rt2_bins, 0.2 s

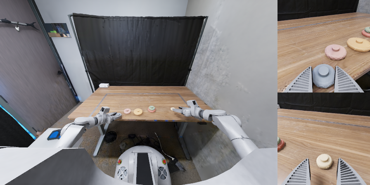R 380 -347 51, 81 30 -50, 35 -94 0, 70. L 336 231 19, 75 -44 -50, -50 -87 0, 55. Base. Camera -235 26 588, 87 1 -49, 0 -100 -1

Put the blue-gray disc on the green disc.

0 128 127 128 128 128 128 106 128 127 134 128 128 128 166 128 128 128
